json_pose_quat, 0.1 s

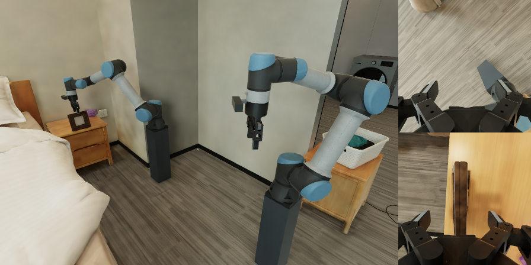R 463 -1161 631, 0 8 -100, 4 -100 -8, 85. L 335 595 955, 0 -1 -100, -68 -73 1, 85. Camera 977 1015 1338, -61 -67 -42, -74 67 0
{"right": {"position": [0.463, -1.161, 0.631], "rotation": [0.038, -0.999, -0.020, -0.001], "gripper": 0.085}, "left": {"position": [0.335, 0.595, 0.955], "rotation": [0.004, 0.930, -0.368, 0.000], "gripper": 0.085}}

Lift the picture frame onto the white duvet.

{"right": {"position": [0.459, -1.159, 0.607], "rotation": [0.052, -0.998, -0.024, 0.000]}}
